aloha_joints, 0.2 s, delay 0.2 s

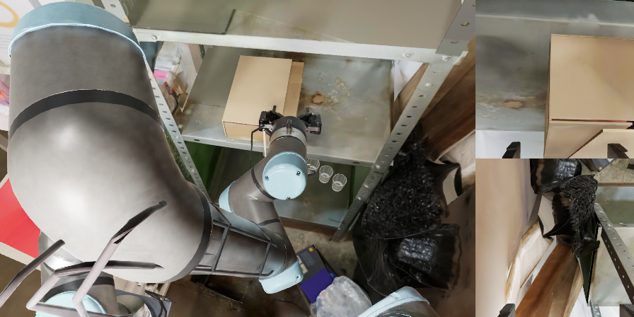R joints 44 -126 110 -94 -71 -41, 375 -373 421, 47 0 -88, 1 100 0, 88. L joints 31 -60 130 -199 -40 317, 566 30 93, 86 6 -50, -7 100 0, 76. Camera 66 -5 744, 46 19 -87, 21 -97 -10
[0.548, -1.046, 2.269, -3.467, -0.697, 5.524, 0.87, 0.773, -2.201, 1.912, -1.648, -1.231, -0.721, 1.00]

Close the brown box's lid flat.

[0.515, -1.172, 2.307, -3.356, -0.677, 5.483, 0.87, 0.773, -2.201, 1.912, -1.648, -1.231, -0.721, 1.00]
